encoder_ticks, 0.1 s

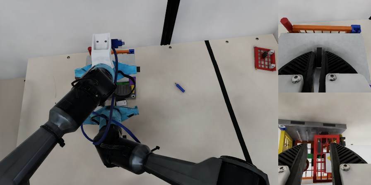R joints 58 114 -75 -62 44 -82, 374 45 77, 74 4 -68, -6 100 -1, 35. L joints -40 111 -95 31 47 -50, 462 29 164, 67 -5 -74, -8 -100 0, 8. Camera 119 -21 686, 41 -5 -91, -13 -99 0
2708,3347,1192,1343,2547,1116,35,1590,3314,963,2402,2581,1481,8

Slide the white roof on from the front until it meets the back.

2702,3362,1157,1353,2567,1100,38,1590,3314,963,2402,2581,1481,0
